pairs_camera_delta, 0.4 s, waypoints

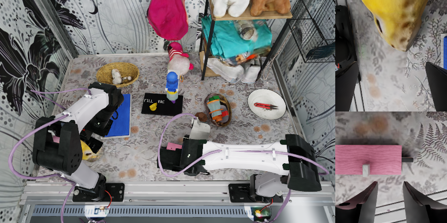R 96 161 756, 18 -15 97, 97 21 -15, 34. L -281 121 807, -54 64 54, 8 -61 79, 90. Camera 852, -3 -50 -86

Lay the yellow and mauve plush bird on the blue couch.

R: position x=-2 y=-4 z=+0 rotation rx=+1.0 ry=-0.2 rz=+0.1 grip=+1 | L: position x=-7 y=-3 z=-7 rotation rx=-1.1 ry=-0.8 rz=+1.7 grip=+1
